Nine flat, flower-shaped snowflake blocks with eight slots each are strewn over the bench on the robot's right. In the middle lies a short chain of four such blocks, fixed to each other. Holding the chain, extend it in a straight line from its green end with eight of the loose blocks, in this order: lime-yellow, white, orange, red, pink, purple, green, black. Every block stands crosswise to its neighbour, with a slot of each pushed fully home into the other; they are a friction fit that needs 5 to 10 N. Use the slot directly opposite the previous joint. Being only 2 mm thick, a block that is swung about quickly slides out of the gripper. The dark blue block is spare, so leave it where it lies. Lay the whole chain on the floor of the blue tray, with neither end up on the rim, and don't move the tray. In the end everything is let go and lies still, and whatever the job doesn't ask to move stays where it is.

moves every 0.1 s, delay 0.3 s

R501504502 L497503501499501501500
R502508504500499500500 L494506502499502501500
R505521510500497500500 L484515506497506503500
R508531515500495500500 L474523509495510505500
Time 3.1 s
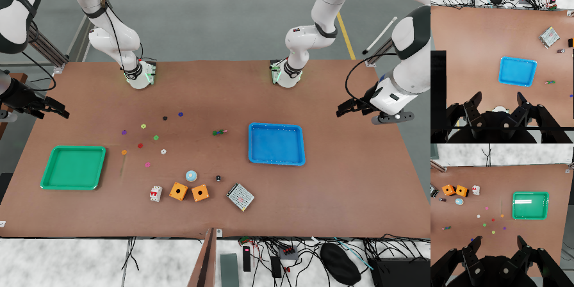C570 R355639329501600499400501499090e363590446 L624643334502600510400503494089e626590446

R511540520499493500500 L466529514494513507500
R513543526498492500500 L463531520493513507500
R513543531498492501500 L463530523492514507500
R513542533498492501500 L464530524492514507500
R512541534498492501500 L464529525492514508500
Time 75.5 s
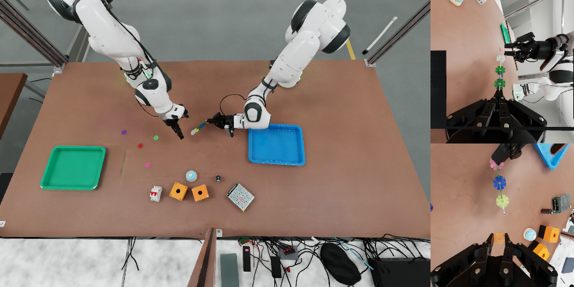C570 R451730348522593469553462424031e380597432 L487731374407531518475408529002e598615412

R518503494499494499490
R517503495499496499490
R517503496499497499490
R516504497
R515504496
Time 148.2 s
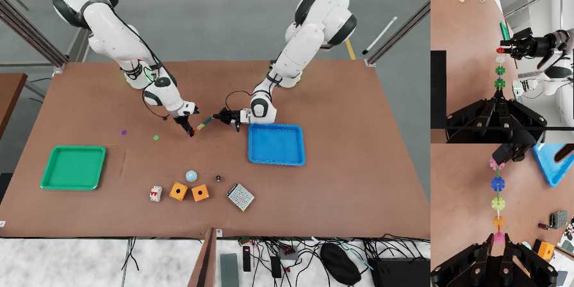C570 R464732352525592469560461431034e384600428 L496732382406531517475408529002e601610416

R489501490 L502504504
R488501490 L502504504
R491500492 L502504504
R495500496 L502504504
L502504504
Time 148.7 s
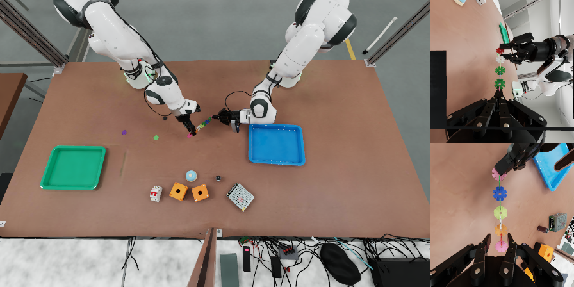C570 R466731354526592470560460431046e385600429 L495730380406530517476408530002e601610416

L502503502
L501502501
hold
hold
R496499498
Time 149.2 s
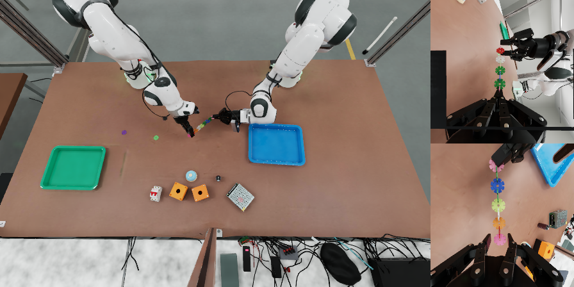C570 R464731352525592469560460430046e384600428 L495731381406530517475408529002e601610416

R492498494
R481495486
R471493479
R472493481
R465496490502508499500
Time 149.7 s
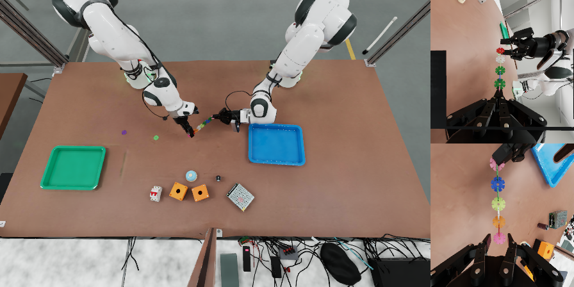C570 R463731351525592470560460431046e384600428 L495731382406530517475408529002e601610416

R460499501503514499500
R465501508504514499500
R461501513504518499500
R457502515505522498500
R463501514504520498500
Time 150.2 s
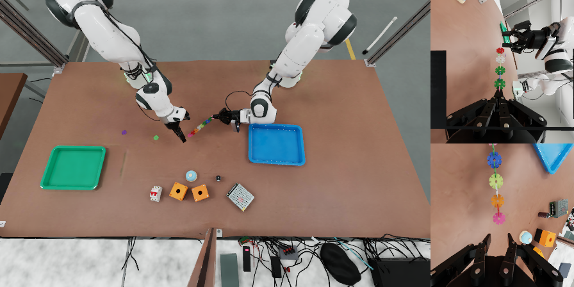C570 R452731344524592469556461427046e379599428 L495731381406530517475408529002e601610416

R460501514504521498493
R457502514505523498493 L500500500499500499498
R464501513504520498493
R460502513504521499500 L500500500497500498498
R458502514504523499500 L501500501495500496498
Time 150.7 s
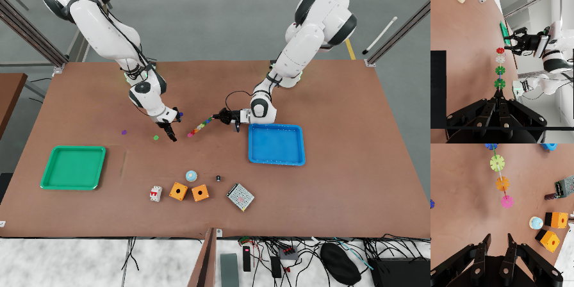C570 R439733346519594470538465414042e377596432 L496731382406531517475408530002e601610416

R465501512504520499500 L500500501495500496498
R461501513504521498500 L500497502492500494498
R458502514505523498500 L500495503490500493498
R464501513504520499500 L500492503491499494498
R460502514504521499500 L501490504489499492498
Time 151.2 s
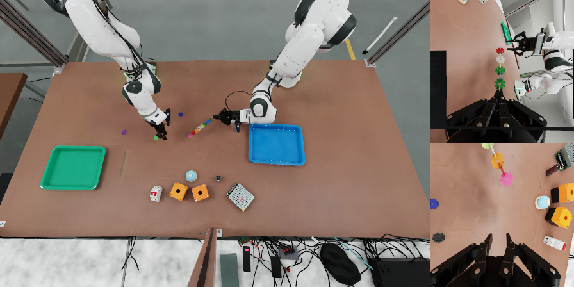C570 R425735349514595471516469406038e375595435 L496733381407534517473409532002e600610416

R458502515505523499500 L503490505487498490498
R465501513505519499500 L504490505489498492498
R462501514505521499500 L505489507487498490498
R459501515506523499500 L507490508485498489498
R465501514505519500500 L507490507487497490498
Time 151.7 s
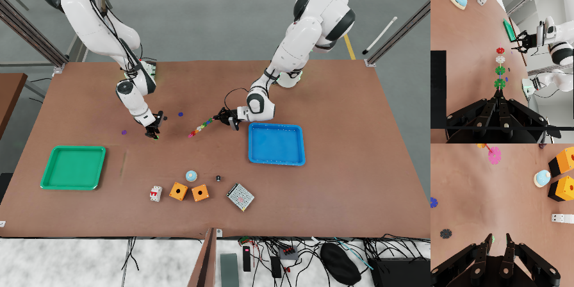C570 R413737351510596473495474404038e373593438 L496735381411543514466416542002e599608420

R462501515505521500500 L506489510486498490498
R459501515506523499500 L507490510484498489498
R466501514505520499500 L508491508487498491498
R462501514505521499500 L508491509487498490498
R460502515506523499500 L508491509487498490498
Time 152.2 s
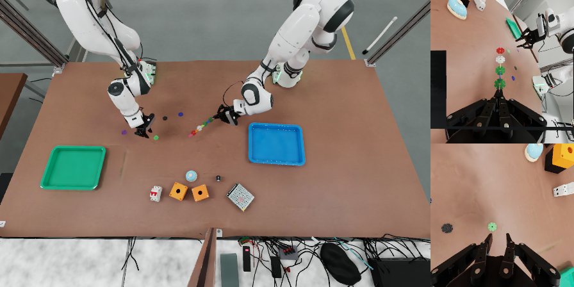C570 R400739354506597477473479406038e371592440 L496734382418557506455429554002e597604426

R467501514505519500500 L508491507489498492498
R464501514506520500500 L506490508490498493498
R461501515506522499500 L505490506490498493498
R468500514505519499500 L504491505492498494498
R464500514505521499500 L503491504492498495498
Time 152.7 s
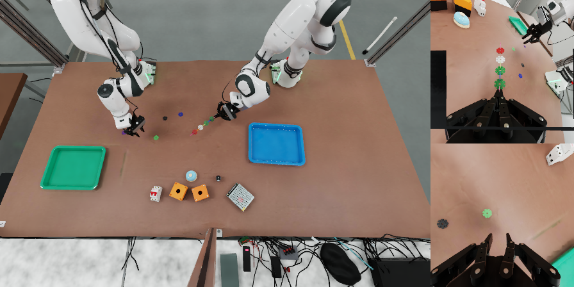C570 R384741357502598482449485415038e368592441 L498734383427568495446447566002e596601432

R462501515506523499500 L502491504493498496498
R469500514505520499500 L503492503494498497498
R465501514506521499500 L502492502496498498498
R463502515506523498500 L503492501497498498498
R470501513505519498500 L503492500497497499498
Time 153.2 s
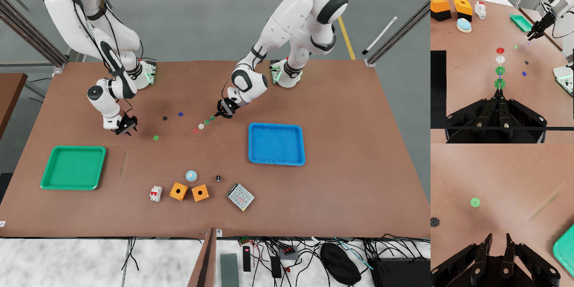C570 R371743360500599487431491429038e366592441 L499734384432573488443458570002e594601435

R468504512505520499500 L502492500498497500498
R470506512506521499500 L502492501
R474508511506520499500 L501492502
R480514508505517499500 L502494501
R488519505505514499500 L502496501
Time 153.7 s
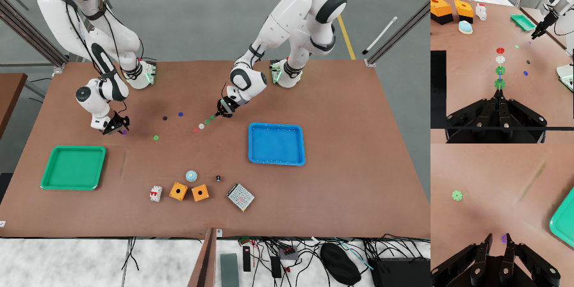C570 R358744363499600492416495446038e363592441 L500734384434574486441461571002e594601436

R493522503505512499500 L502499501
R496522501504511499500 L503501502
R496520497503510499500 L503502502
R496515494502508499500 L502502502
R497514493501507499500
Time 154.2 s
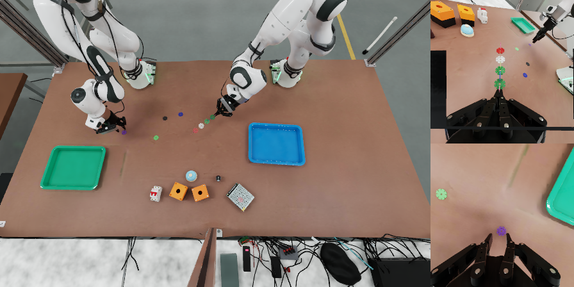C570 R351748367499600497408498460038e361592439 L499731384434573484440462570002e594600437

R497513493501506500500
R498514494501506500500
R498515494502506500500
R498512494501505500500
R498510493501504500500
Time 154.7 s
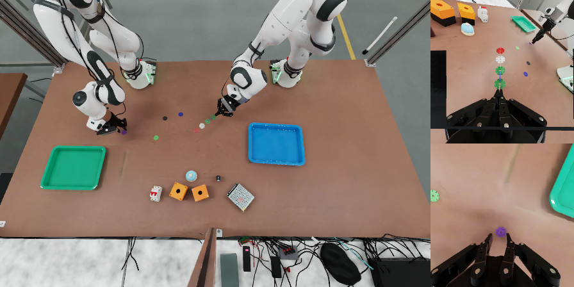C570 R351751367500600499406500466038e360594435 L500732385434574484440462570002e594600437

R498508494501504500500
R499506494501504500500
R499505494501504500500
R499505495501504500500
R499505496
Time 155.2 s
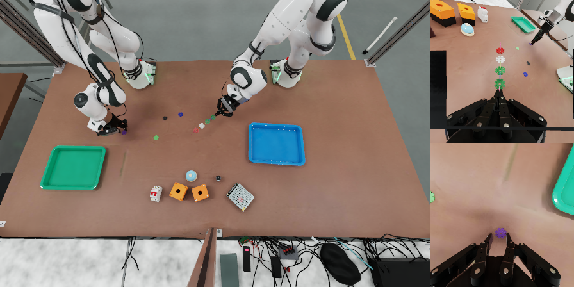C570 R351754367500600500406500467038e360595432 L500732385434574484440462570002e594600437

R499504497
R500503499
hold
hold
R501498501
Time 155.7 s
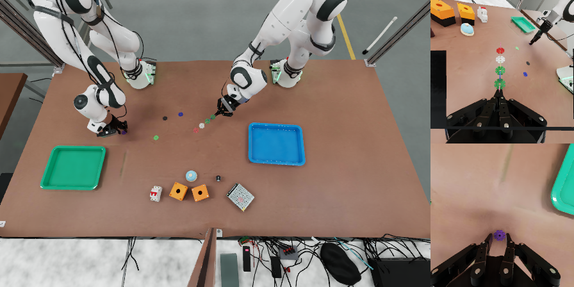C570 R350755366500600500404500471038e360596431 L500732385434574484440462570002e594600437

R501498501
R501498501
R501498501
R501498501
R501498501
R500498501
R500498501
R499498501
R500498501
R500499501
R500499501500499500500
R500501501
hold
R500503501500498500500
R500504501
R500505501
R500506501500497500500
R499507501500497500500
R499508501500497500500
R499509501500496500500
R499510501500496500500
R499510501500496500500
R499510501500497500500
R499510501500497500500
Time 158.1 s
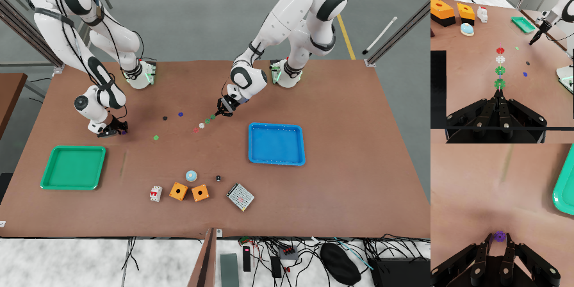C570 R351755365500600501404500470038e360596429 L500732385434573484440461570002e594600437

R499509501500497500500
R499509500
R499506499
R499504498
R499502498
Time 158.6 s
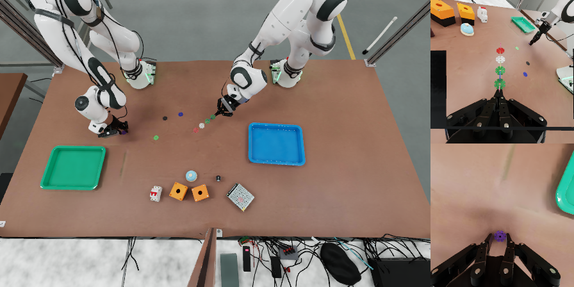C570 R351756366500600501405500469038e359597429 L500732385434573484440461570002e594600437

R499502499
R500502499
R500502500
R500502500
R500502500
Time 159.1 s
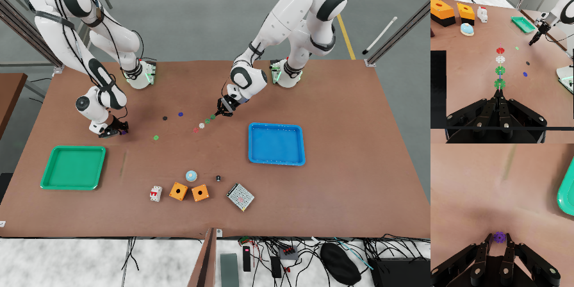C570 R351757366500600500405500467038e359597428 L500732385434573484440461570002e594600437

R500502500
R500502500
R500502500
R500502500
R500500500
R500499500
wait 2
R500498500500500500491
R500498500500500500491
R500498500500500500463
R502498502500500500470
R502498502500499500470
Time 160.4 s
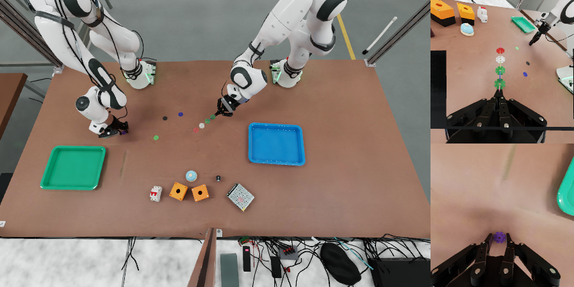C570 R350757366500600500405500468034e359597428 L500732385434573484440461570002e594600437

R502498502500500500470
R502492502501498500490
R502486502501496500490
R507475501503490499490
R512463500504486499490
R524461496505481499490
R533463493504479499490
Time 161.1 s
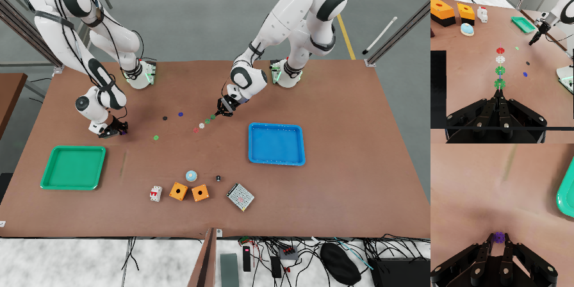C570 R351757366500600500406500465031e359597428 L500732385434573484440461570002e594600437

R531471494503482500490
R535477495504481500490
R538481495505480500490
R531483495504483500490
R534483493504482500490
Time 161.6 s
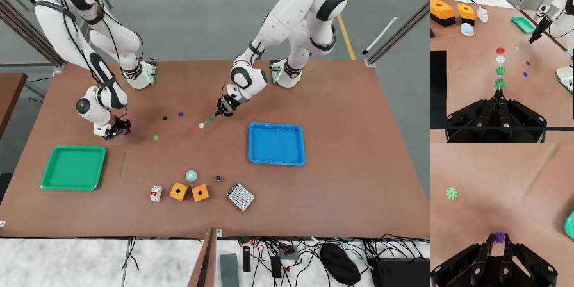C570 R361750363502600506416505445031e362595432 L500732385434573484440461570002e594600437

R536484492505480500490
R530486493504483500490
R534486491505482500490
R536488490505480500490
R530489491505483500490
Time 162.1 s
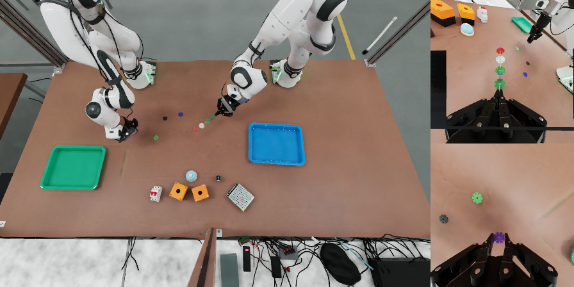C570 R375746362501599511432509427031e365595432 L500732385434573484440461570002e594600437

R534489489505481500490
R537489489506480500490
R531490490505483500490
R535489489505482500490
R537489489506480500490
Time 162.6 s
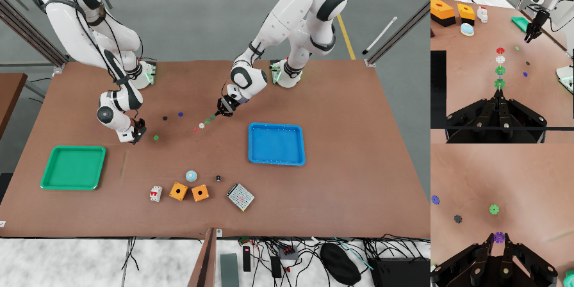C570 R388744360499599516451514414031e368596430 L500732385434573484440461570002e594600437

R530489490505482501490
R534489489505481501490
R537488488505480500490
R531489490505483500490
R535488489505481500490
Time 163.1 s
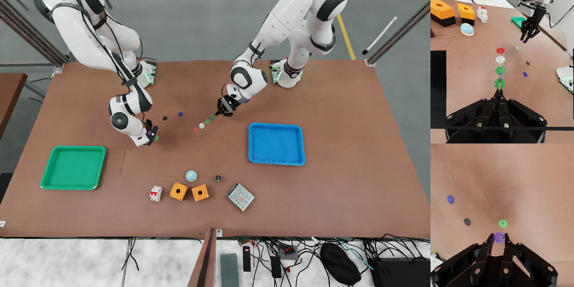C570 R402741357496598521472520406031e371599425 L500732385434573484440461570002e594600437

R537488488505479501490
R531489489505482501490
R536488489505482501490
R538488488505480501490
R531489489505483501490
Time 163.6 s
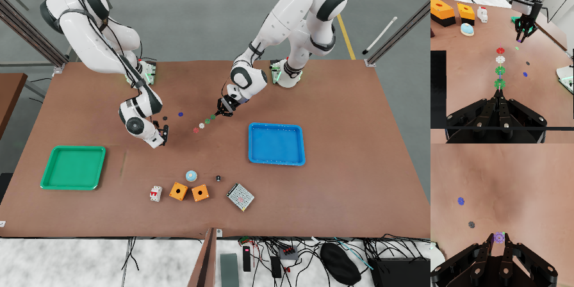C570 R415739354492596525496525403031e375603419 L500732385434573484440461570002e594600437

R535488488505481501490
R538488488505479501490
R532488489504482501490
R537488488504481501490
R539487488505480501490
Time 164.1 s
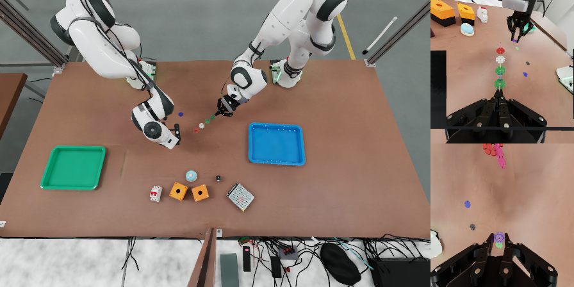C570 R427737352488595528516530406031e379608414 L500732385434573484440461570002e594600437

R533487489504482501490
R536487488505482501490
R534488488504482501490
R533488489504483501490
R524490491503488502490
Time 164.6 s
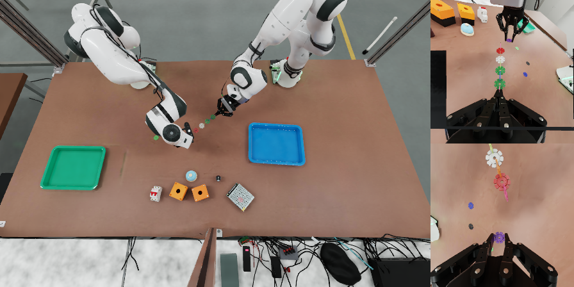C570 R442735349482594529540534415031e386617407 L500732385434573484440461570002e594600437

R521490494502490502490
R518490496502491502490
R517489498501492502490
R516488499501493502490
R515488499501493502490
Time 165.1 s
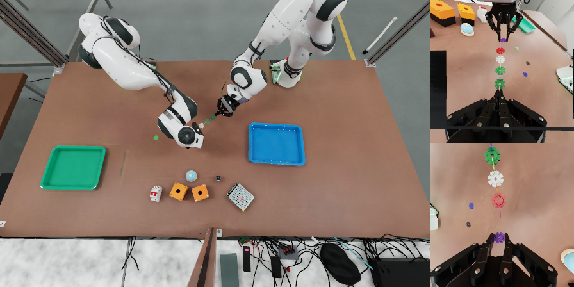C570 R452734346478593530554537425031e393624404 L500732385434573484440461570002e594600437

R511488500501495502490
R509489501500496502490
R508490503500497502490
R508490505500497502490
R507490505500498503490
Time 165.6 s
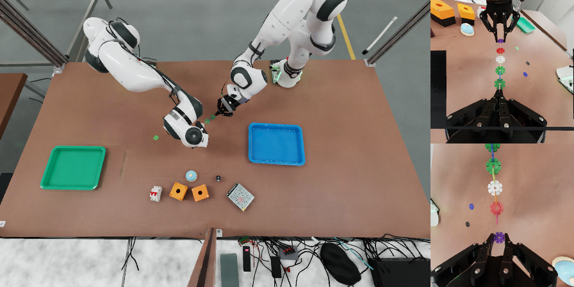C570 R457734346477592530559538429031e396628403 L500732385434573484440461570002e594600437

R506490504499498503490
R504490503499498503490
R502490502499499503490
R502490501
R501490501
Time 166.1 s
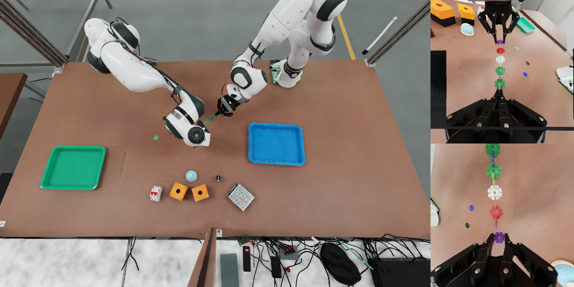C570 R459734347476592530560538430031e397629403 L500732385434573484440461570002e594600437

R501490501
R502491501
R502493501
R501496500
hold
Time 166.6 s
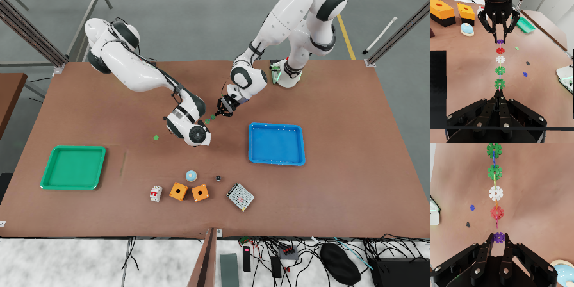C570 R459732348475592530560539430031e397629403 L500732385434573484440461570002e594600437

R498500499
R498501499
R498501500
hold
hold
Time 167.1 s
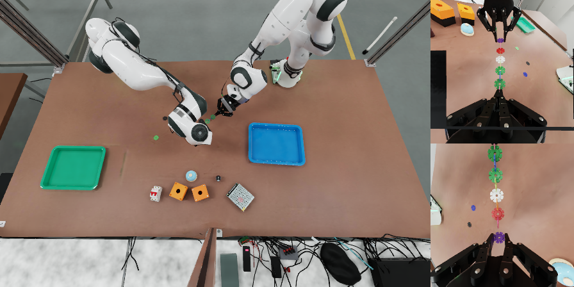C570 R460731348474592529560539430031e398629403 L500732385434573484440461570002e594600437

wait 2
R501500502e500498501
R503499505e500498502
R504499506e501497502
R503499506e500497502
R502499505
R501499504
R500499503
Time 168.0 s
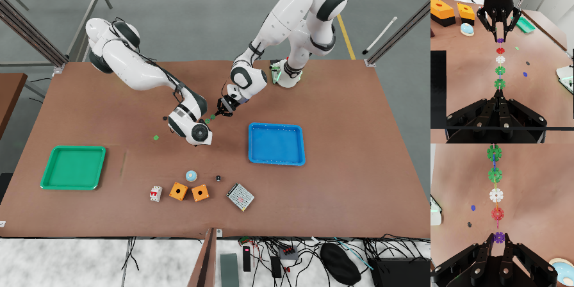C570 R460731348473592529559539430031e399629403 L500732385434573484440461570002e594600437

R500499503
R500499503
R500499503
R500499503
R500499503
R500499502
R500498501
R499498501
hold
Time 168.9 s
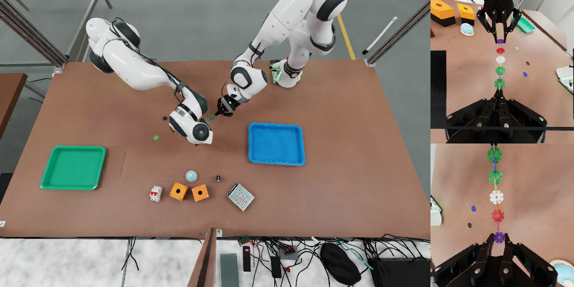C570 R461731349473592529559540430031e399629404 L500732385434573484440461570002e594600437

hold
hold
hold
hold
R502501500
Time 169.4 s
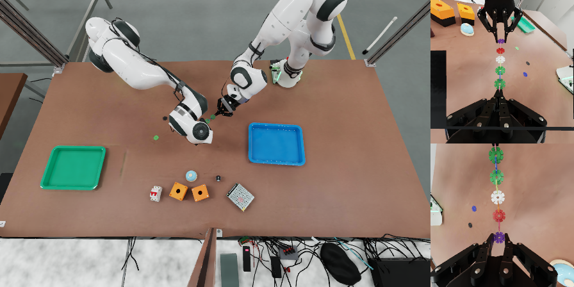C570 R460731349473592529559540430031e399628404 L500732385434573484440461570002e594600437

R502501500
hold
hold
R502500501
R502500501
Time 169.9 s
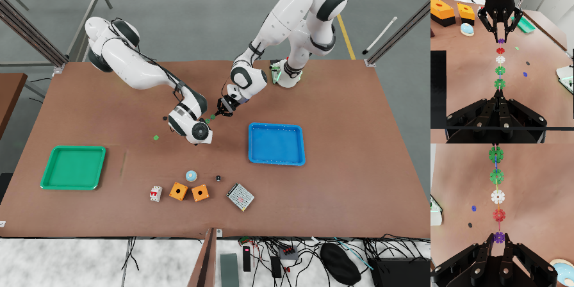C570 R460731349473592529559539430031e398628404 L500732385434573484440461570002e594600437

R503500501
R504500501
R504500502
R505500502
R505500502
R505501503
R504501502
R504501502
R504501502
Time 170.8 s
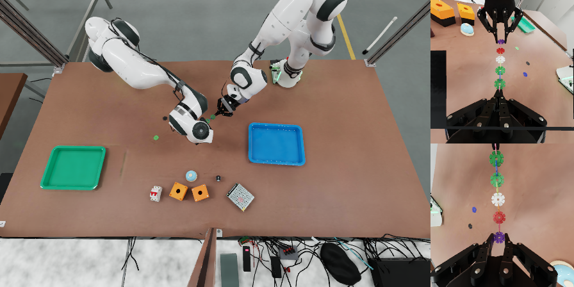C570 R461730350474592529560539430031e398628404 L500732385434573484440461570002e594600437

R504501502
R504501502
R504501502
R503501501
R502501500
hold
R499501498
R499501498
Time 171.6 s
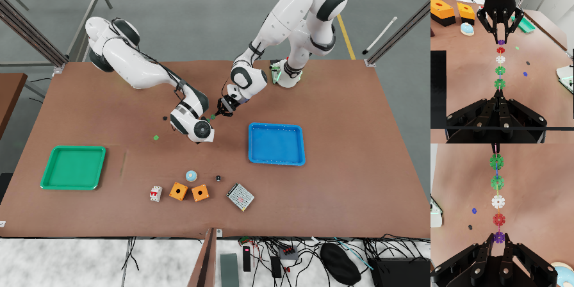C570 R463730351474592529560539430031e399628404 L500732385434574484440461570002e594600437

R499501498
R499501498
R500501498
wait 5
R502500500
R503500501
R503500503
R504500503
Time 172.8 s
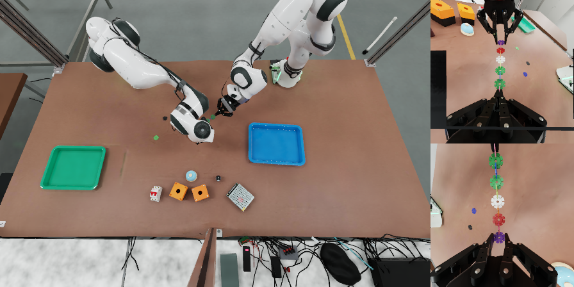C570 R463731351474592529559539430031e399628404 L500732385434573484440461570002e594600437

R504500504
R505500505
R506501506
R507501507
R507501507
R507500507
R507500507
R507500507
R506500506
R505500505
R504499504 L498498498
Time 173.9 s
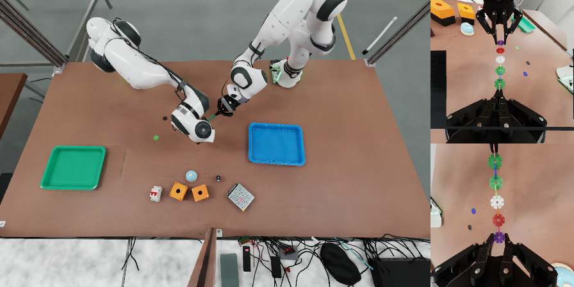C570 R463731351473592529559539430031e400629404 L500732385434574484440461570002e594600437

R504499503 L498498498
R503499503 L498498498
R503499503 L498498498
R503499503 L498498498
R503499503 L498498498
R503499503 L498498498
R503499503 L498498498
R503499503 L498498498
R503499503 L498498498
R503499503 L498498498
R502499503 L498498498
R502499502500500500514 L498498498
R502499502500500500507 L498498498
R502499502500500500515 L498498498
R501499501500500500509 L499498498
